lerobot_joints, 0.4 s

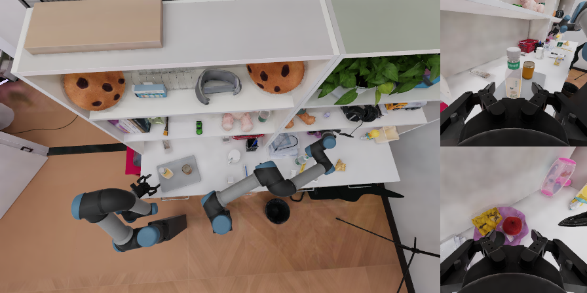R joints -250 -21 34 -142 -70 -23, 539 -1095 131, 51 -44 -74, -65 -76 0, 85. L joints -176 -59 158 -241 -139 31, 347 191 159, 56 -72 -40, -79 -61 0, 85. Camera 123 -230 1553, 27 -4 -96, -14 -99 0
{"right_j1.pos": -250.2, "right_j2.pos": -20.8, "right_j3.pos": 34.4, "right_j4.pos": -141.8, "right_j5.pos": -70.4, "right_j6.pos": -22.9, "right_grip.pos": 100, "left_j1.pos": -176.3, "left_j2.pos": -58.9, "left_j3.pos": 158.3, "left_j4.pos": -241.0, "left_j5.pos": -139.1, "left_j6.pos": 31.0, "left_grip.pos": 100}

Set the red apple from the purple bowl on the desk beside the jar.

{"right_j1.pos": -249.0, "right_j2.pos": -13.4, "right_j3.pos": 23.1, "right_j4.pos": -138.1, "right_j5.pos": -72.8, "right_j6.pos": -19.6, "right_grip.pos": 100, "left_j1.pos": -176.3, "left_j2.pos": -58.9, "left_j3.pos": 158.3, "left_j4.pos": -241.0, "left_j5.pos": -139.1, "left_j6.pos": 31.0, "left_grip.pos": 100}
